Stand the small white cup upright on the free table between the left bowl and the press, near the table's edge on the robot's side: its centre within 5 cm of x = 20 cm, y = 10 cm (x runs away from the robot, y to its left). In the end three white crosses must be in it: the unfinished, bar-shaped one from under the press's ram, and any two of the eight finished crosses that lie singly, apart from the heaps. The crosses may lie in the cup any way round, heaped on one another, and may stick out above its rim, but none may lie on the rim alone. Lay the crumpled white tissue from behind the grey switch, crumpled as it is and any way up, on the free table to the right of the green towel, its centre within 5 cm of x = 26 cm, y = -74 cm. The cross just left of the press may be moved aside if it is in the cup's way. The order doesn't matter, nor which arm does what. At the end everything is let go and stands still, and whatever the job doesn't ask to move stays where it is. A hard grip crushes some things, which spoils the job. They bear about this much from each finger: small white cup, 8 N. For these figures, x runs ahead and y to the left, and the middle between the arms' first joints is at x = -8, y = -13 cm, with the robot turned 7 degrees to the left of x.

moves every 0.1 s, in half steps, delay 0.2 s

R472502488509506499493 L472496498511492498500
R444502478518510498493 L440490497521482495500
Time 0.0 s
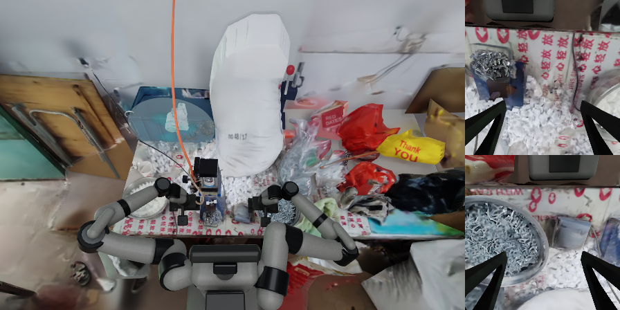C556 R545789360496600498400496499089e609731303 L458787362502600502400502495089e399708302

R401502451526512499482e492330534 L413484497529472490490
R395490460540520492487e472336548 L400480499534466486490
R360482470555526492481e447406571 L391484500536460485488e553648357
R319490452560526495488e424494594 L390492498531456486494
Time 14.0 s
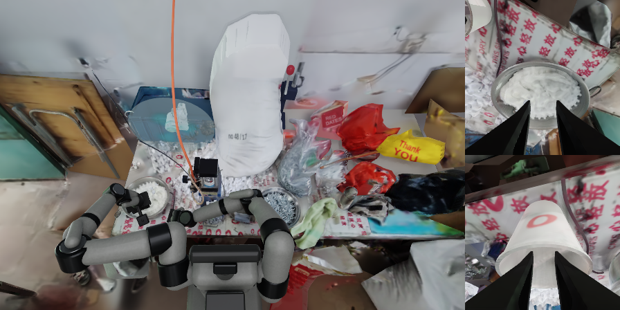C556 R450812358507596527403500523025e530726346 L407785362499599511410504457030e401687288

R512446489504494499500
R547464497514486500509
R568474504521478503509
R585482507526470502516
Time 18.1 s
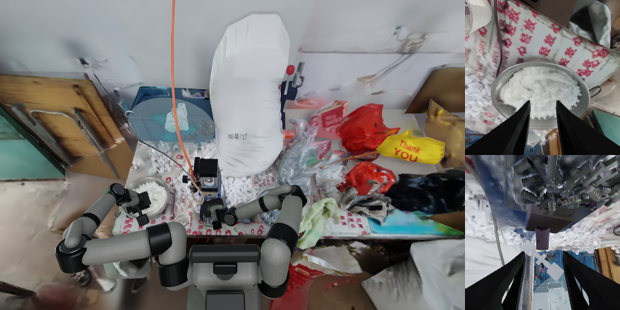C556 R484804379482573566404501473045e565712343 L407785362499599511410504457030e401687288

hold
R506488484
R513476467
R517474457
R528484466
R528492488
R517496500
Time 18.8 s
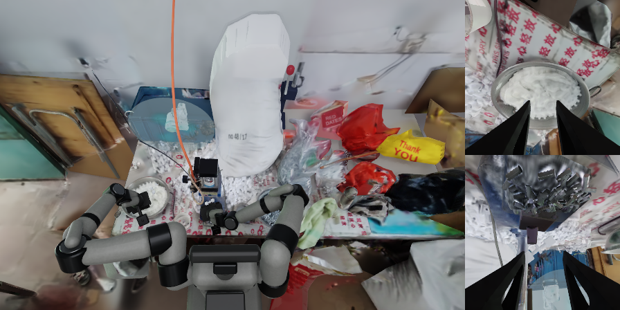C556 R483801371480574564404499471045e566710343 L407785362499599511410504457030e401687288

R511496509
R511498509
R511498509
R511498509
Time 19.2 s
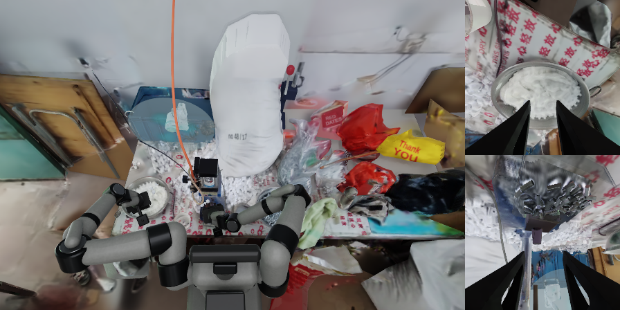C556 R485800369480574564404500471045e567709342 L407785362499599511410504457030e401687288

R509498506
R505500504
hold
hold
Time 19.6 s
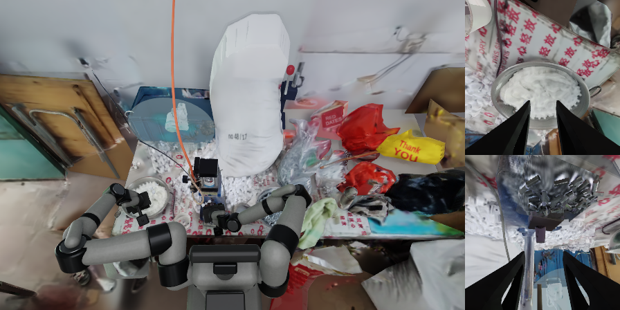C556 R486800371481574565404500472045e567709342 L407785362499599511410504457030e401687288

hold
R499496477492514498492
R496490455482528498492
R477488438476534500488
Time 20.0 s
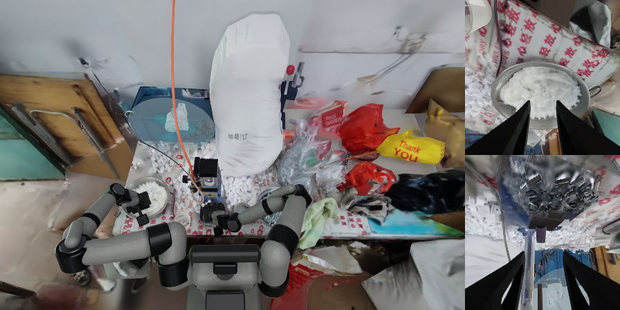C556 R487800370483574565403501474044e567709342 L407785362499599511410504457030e401687288

R463486446477536501493
R449490450476538504500
R438490455476540504500
R431494470481542504500
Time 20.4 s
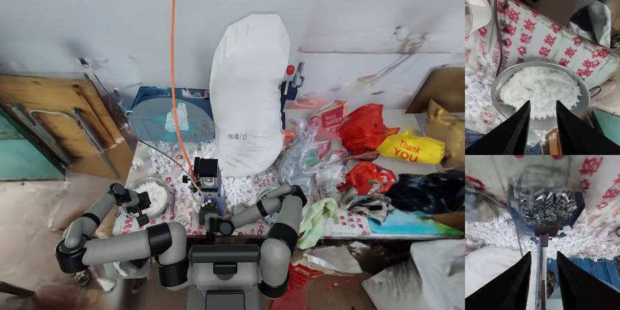C556 R485798362501582557400501500030e563714344 L407785362499599511410504457030e401687288

R429498485483544504500
R433504502485546503500e402520509
R439504513489546502500e400504506
R444502531496546501500
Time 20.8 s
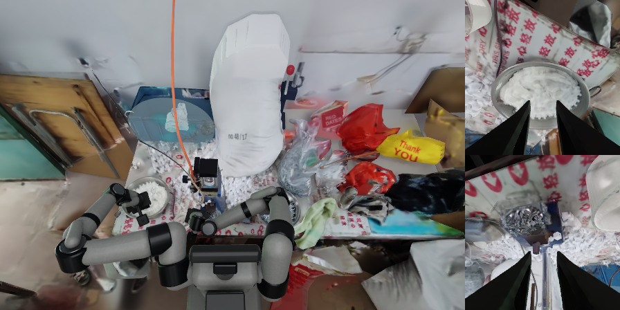C556 R474797358516589543405501531030e550723346 L407785362499599511410504457030e401687288

R444502538496546501500
R452512533494546499500e407492488
R457510532494544499500
R464512529497542502500
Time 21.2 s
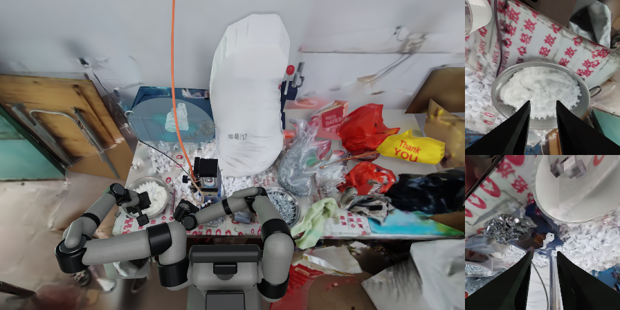C556 R466799365530590533421504562030e532724346 L407785362499599511410504457030e401687288

R475522524497542502500
R490532517494544499500
R494534519493546500500
R499536516497544499500
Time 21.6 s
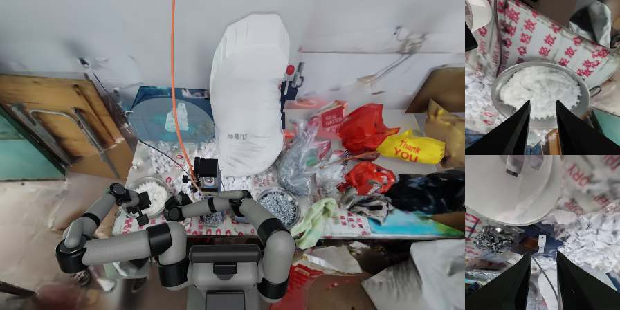C556 R462803373539589521444505583030e518725343 L407785362499599511410504457030e401687288

R505538514499540498500e437510461
R512536507505530497500e445506462
R515530507511522495500
R503518498505510497500
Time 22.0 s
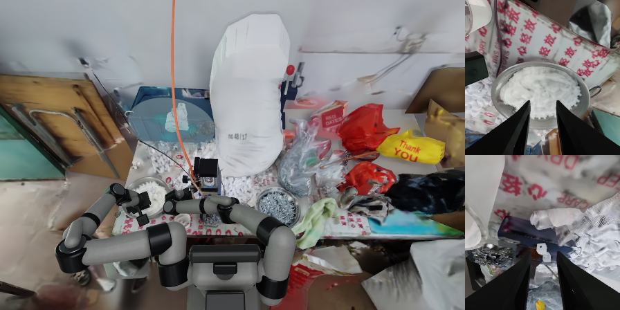C556 R465810378547588508472506596030e507728337 L407785362499599511410504457030e401687288

R495508493
R489500495
R493500497
R497502495
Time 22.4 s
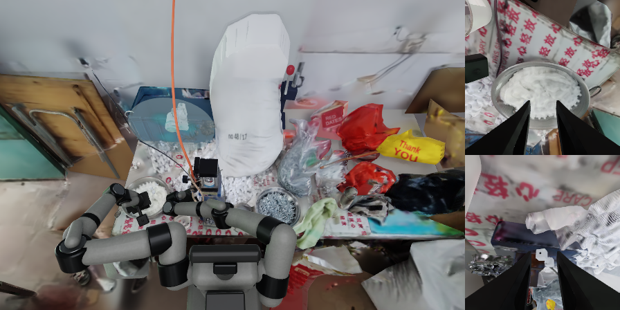C556 R467813379549586508479503598030e503730333 L407785362499599511410504457030e401687288

R497502495
R497502495
R498502497
hold
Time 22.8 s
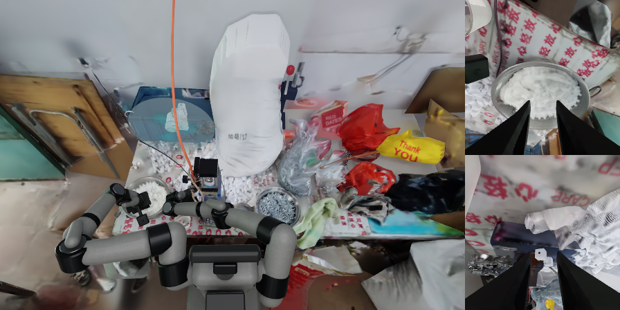C556 R467813379549587509478502598030e503730333 L407785362499599511410504457030e401687288

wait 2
R513504501504498495500
R527510501508498490500
R530512501509496489500
R531514503508498490500
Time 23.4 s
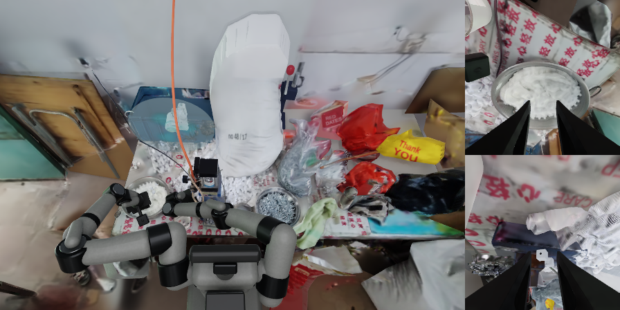C556 R467813378551586510477502597030e503730333 L407785362499599511410504457030e401687288

R528512505506498491500
R525510505504498492500
R517506503502500496479
R508504502502500499479e496496498
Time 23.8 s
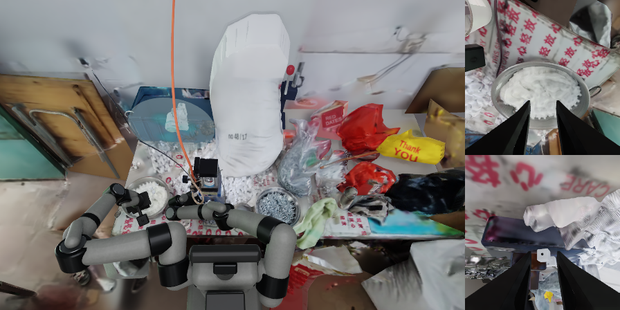C556 R473815379556582515476499597030e504732332 L407785362499599511410504457030e401687288

R500500500503500501489e495494496
R501500502502500499494
R499500503500500500494
R504502502500500500494
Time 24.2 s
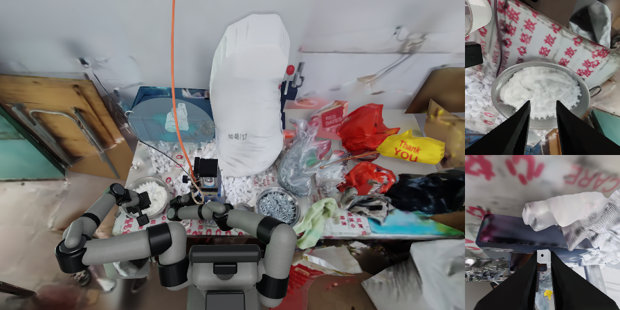C556 R474816379557581515476499597015e504732332 L407785362499599511410504457030e401687288

hold
hold
R482490502496500505490
R466478507492502510490
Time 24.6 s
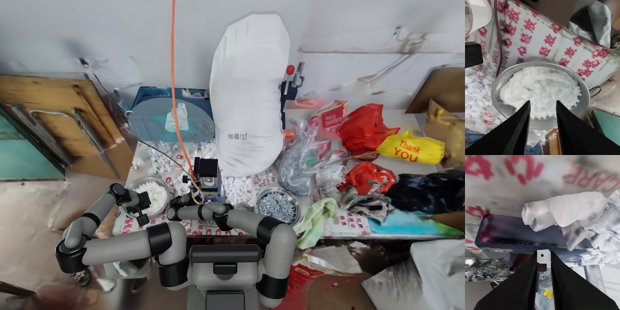C556 R474816379557581516475499597015e504732332 L407785362499599511410504457030e401687288

R454468500490496514490
R442460489488488518490
R447458483490482517490
R464458486493480512490
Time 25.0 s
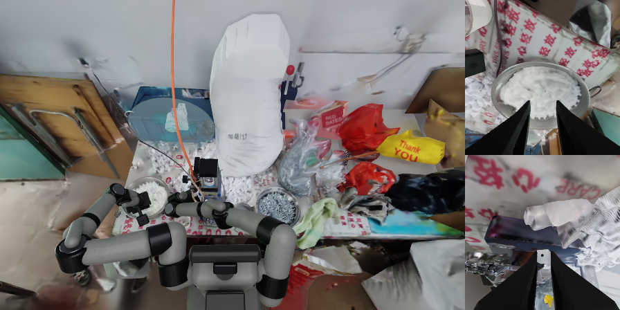C556 R468813378551585510475504597015e504729333 L407785362499599511410504457030e401687288

R492478496498488504490
R502492506e501484504
R503500505e496490498
R501496509
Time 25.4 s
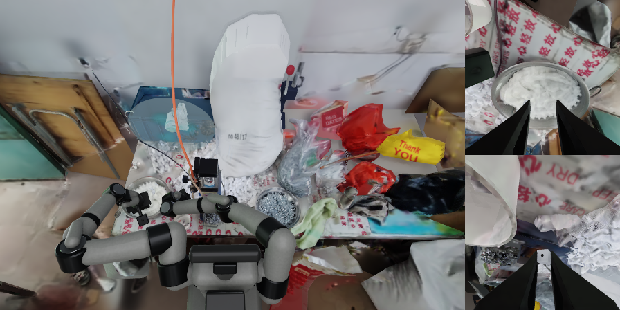C556 R461807375543590510465507593015e507724337 L407785362499599511410504457030e401687288

R498494504
R498496504
R499498503
hold
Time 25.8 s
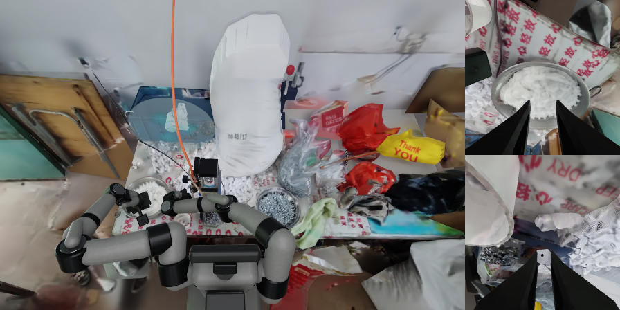C556 R462807375544590509466507594015e506723337 L407785362499599511410504457030e401687288

hold
hold
R496482491498486504490
R492464481498472508490
R489454469495462513490
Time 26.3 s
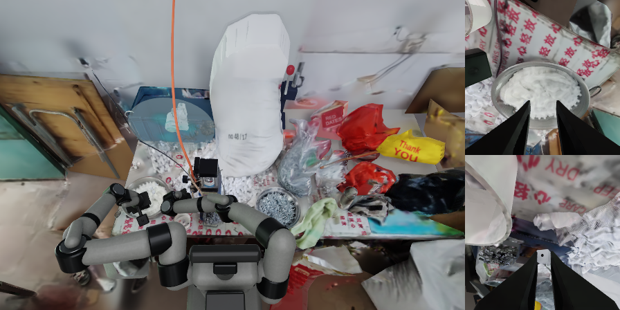C556 R461807375543590511463506593015e508722338 L407785362499599511410504457030e401687288

R496456473495462513490
R492468464491464516490e554462526
R482478456489466520490e547472519
R474486448486466522490
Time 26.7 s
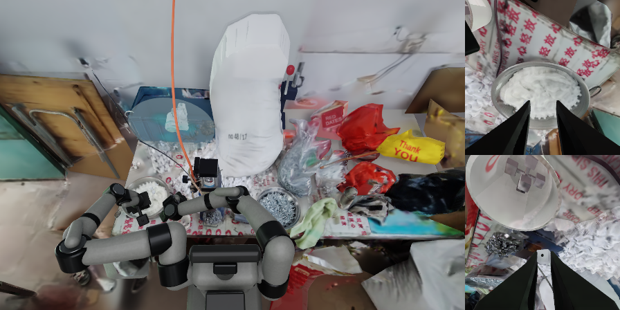C556 R457799367530594518439505579015e517715343 L407785362499599511410504457030e401687288

R470494443481468522490
R475500447482474517490
R477502453484478516490
R486500473490488510490
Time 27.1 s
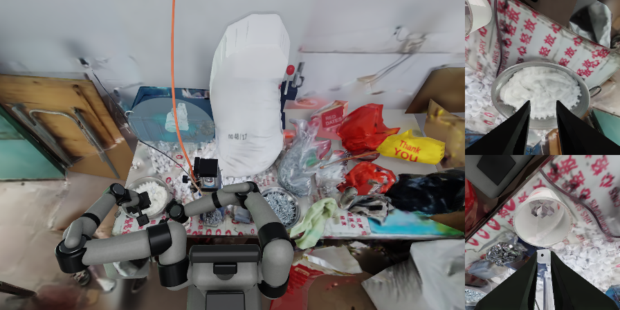C556 R451796357513598514421501561015e525713346 L407785362499599511410504457030e401687288

R496500491495498503490
hold
hold
hold
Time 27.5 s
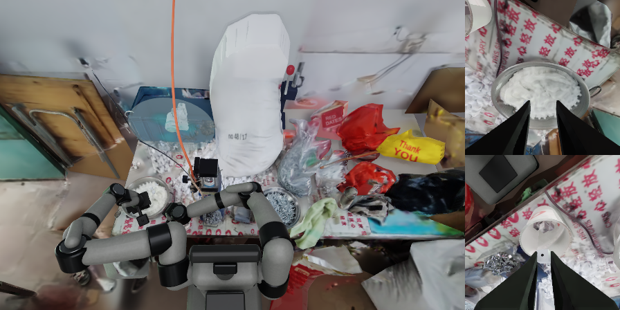C556 R449796352507599510416500554015e527715347 L407785362499599511410504457030e401687288

R499520496
R500540493
R502550496
R500548493
R496528498501500502514
R497512499500500500508
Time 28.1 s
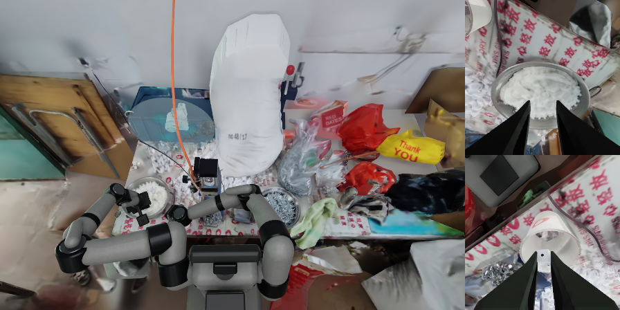C556 R450803351507599509417501556015e527719346 L407785362499599511410504457030e401687288

R498500501500500500507
hold
hold
hold
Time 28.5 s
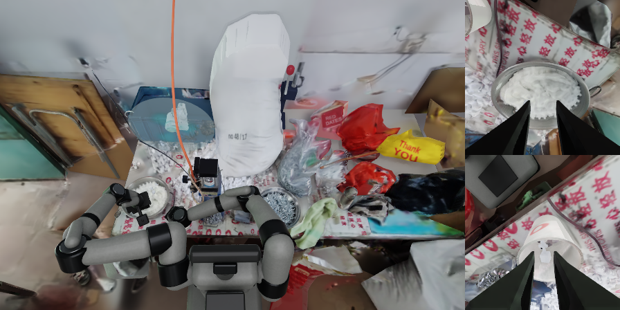C556 R450806351507599509417501556023e526721346 L407785362499599511410504457030e401687288

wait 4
R501480497
R504460495503498501500
R524458496508494497500 L521506520502494499500
R548470503513494494500 L538512542503486501500
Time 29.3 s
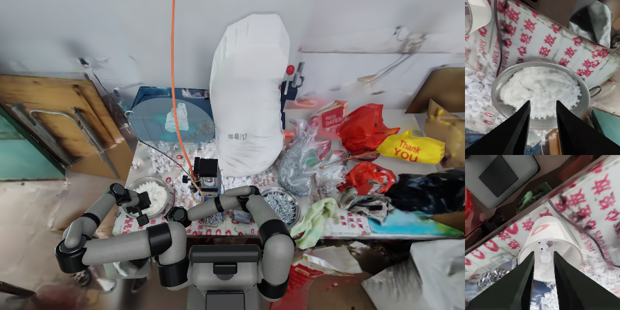C556 R449804350506599509416501555023e527720346 L407785362499599511410504457030e400687288

R590484504520492491512 L559524576506480501500
R616490500526488489512 L572532594506478501500
R632494504523492491514 L570540609502482499500
R634492512520498494508 L556544614499484498500
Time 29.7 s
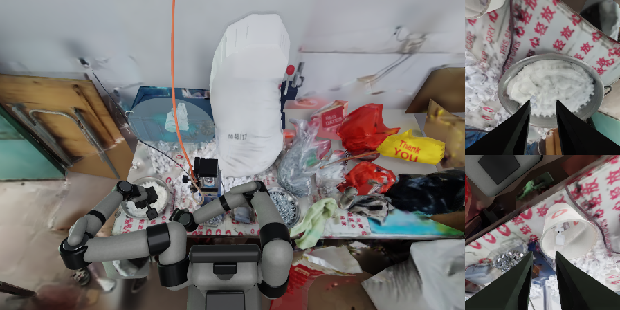C556 R460799348509598518413499549030e534712347 L414788372496599513415504448030e399695293

R641502515511506498505 L548548620499486498500
R639508512503512501500e620480481 L550550619497490499500e548640591
R637510523498518504500 L542550607500494500500e558620581
R638516524495520503500 L541552588502496496500
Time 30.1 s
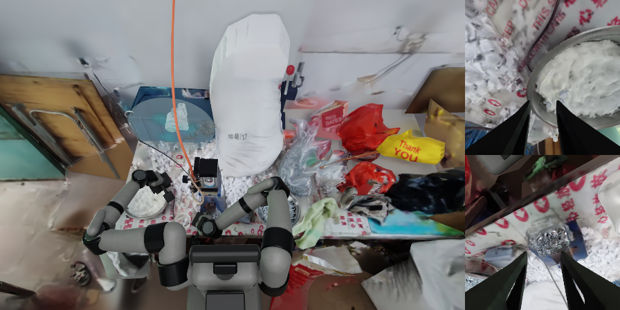C556 R486799348511595528412497547040e551704346 L423796395494599513421503438030e402718308

R625518541492522503509 L525554558505500497500
R609516554494524502509 L509542545511500498500
R592512585493530500506 L504518527509500499500
R587514603490534500500 L498508508
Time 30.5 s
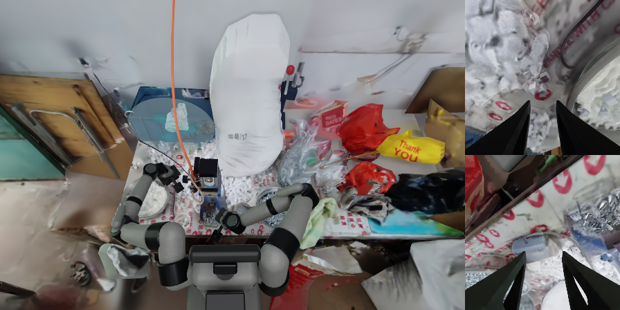C556 R511802354512596523418497557045e573701339 L429807411494599515423505437030e412735320

R578514614490534500510
R571518604486534497510
R551528589488532493506e497542514
R535534573493528490500e481552522
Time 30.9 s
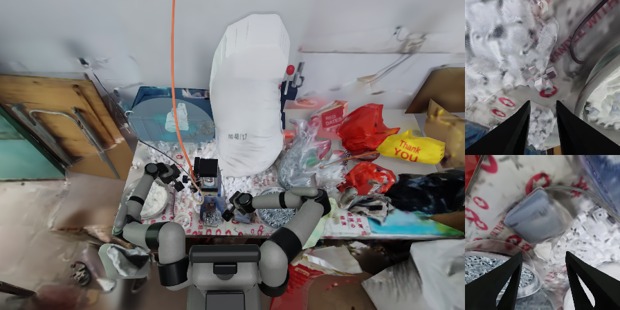C556 R526804375516598514432500573054e581702335 L429808413494598517423507437030e413736321

R511548541494518487500
R499550530495516486500
R491528518499510491500
R490508507
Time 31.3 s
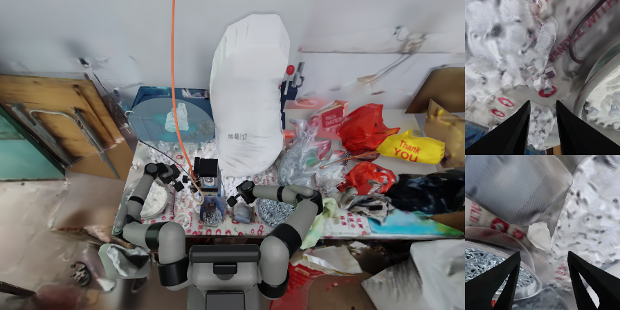C556 R534811388525597506447509584056e578709338 L428808413494598517423506436030e413736321

R496498501
hold
hold
hold
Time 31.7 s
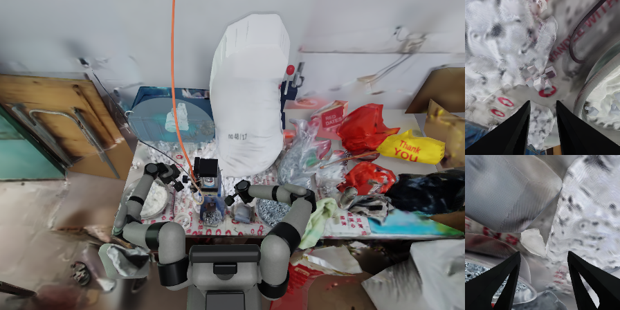C556 R533814390527596505449510585056e574713341 L428808413494598517423506436030e413736321

hold
hold
R508506497509512492500
R517516493515524483500
R515526483514526481500
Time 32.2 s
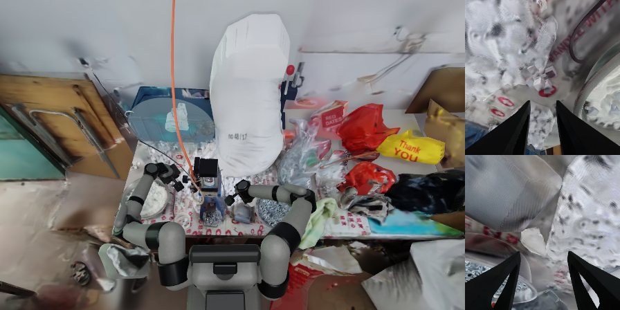C556 R534813391529596506451509587056e573713341 L428808413494598517423506436030e413736321

R511532480512524482500
R519536492511520485500
R519542496508514487500
R515538497503506493500
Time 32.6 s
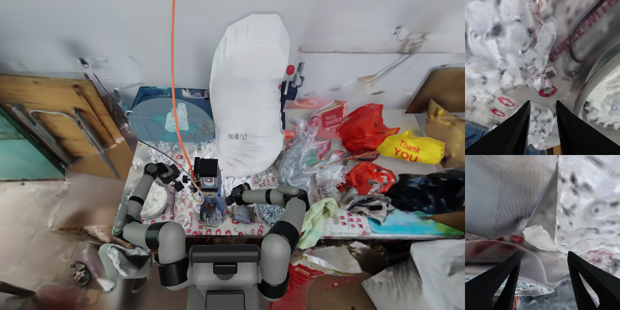C556 R538817390542590510469504595056e569718343 L428808413494598517423506436030e413736321

R514530495
R512522499 L502518503498500501500
R514520500 L503538505494500502500
R513520498 L507544507494502502500
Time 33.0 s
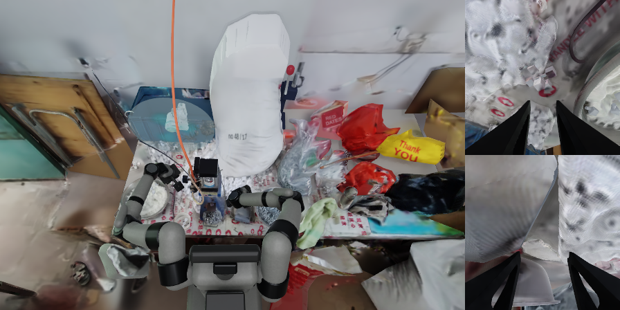C556 R539822389546588510474503596056e566723343 L428809413494598517423506436030e414737322

R515520497 L511540509
R514516495 L510532515
R514514495 L506528515
R513512494499500498495 L503518508500500500495
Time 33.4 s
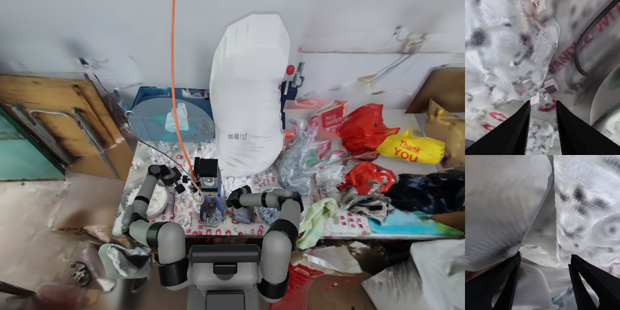C556 R539824390546588510473502596056e565724343 L428818414493599514423503437030e419740325

R513512494499500498495 L505502504500500500495
R513512494499500498492 L502496503500500500492
R511510495499500498492 L501496504500500500492
R511508495499500498492 L502494503500500500492
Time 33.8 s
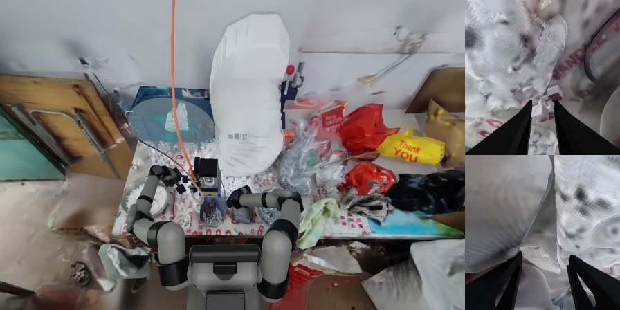C556 R539824390546588510474502596051e565725343 L429822415492599514423503436025e422741327

R509506496499498498492 L498496501500500500492
R507506495499500498492 L497498499500500500492
R505504497499500498492 L500500500500500500495
R505502497499500498492 L500498500500500500495
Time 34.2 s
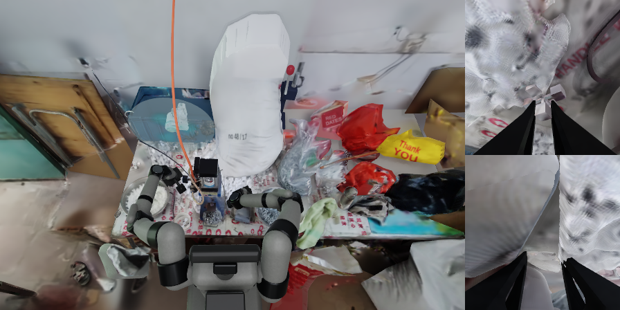C556 R540825390546588511473502596040e565725343 L429821415493599514423503437018e422741328

R505502497499500498492 L500500500500500500506
R505502497499500498495
R503502498500500500495
R503502498500500500506
